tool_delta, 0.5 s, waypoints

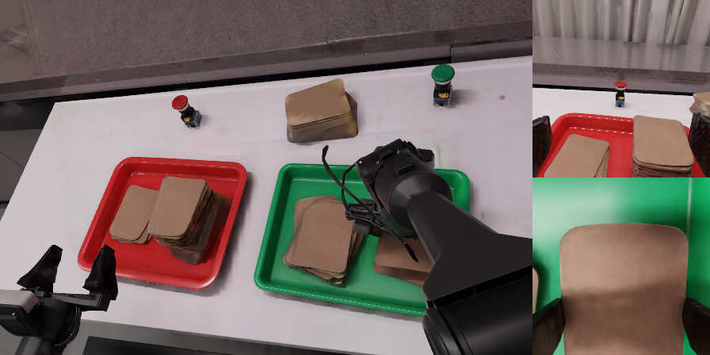R 10 659 271, 5 99 10, 96 -2 -28, 84. L -472 523 242, 13 8 99, 99 -4 -13, 100. Camera 716, -27 82 51, 95 31 0

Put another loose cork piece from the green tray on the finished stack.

R493422472502500502493
